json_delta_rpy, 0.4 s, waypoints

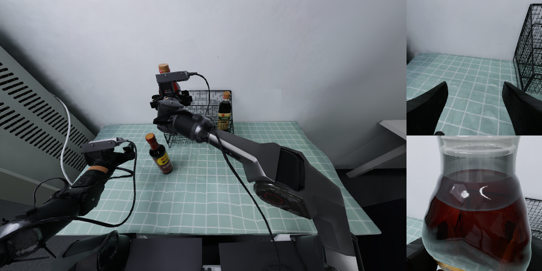R 444 150 304, 93 22 -30, 23 -97 2, 77. L 292 351 179, 93 18 -32, 19 -98 0, 69. Camera 18 17 530, 69 2 -73, 0 -100 -2

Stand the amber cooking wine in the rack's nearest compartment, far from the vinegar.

{"right": {"position": {"x": 20.7, "y": -1.8, "z": -24.9}, "rotation": {"roll": 1.3, "pitch": -0.3, "yaw": 0.7}, "grip": 0.36}, "left": {"position": {"x": -0.1, "y": -0.2, "z": 0.0}, "grip": 0.70}}
